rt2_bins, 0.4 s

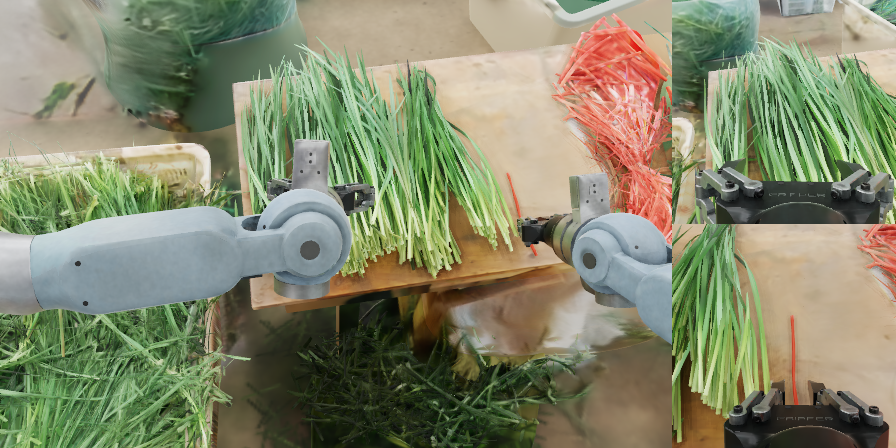R 660 -181 22, 55 18 -82, 32 -95 0, 25. L 590 139 138, 66 9 -74, 14 -99 0, 99. Camera 125 20 913, 46 10 -88, 21 -98 0

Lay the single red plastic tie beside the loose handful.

0 128 128 122 128 128 128 194 128 128 128 128 128 128 11
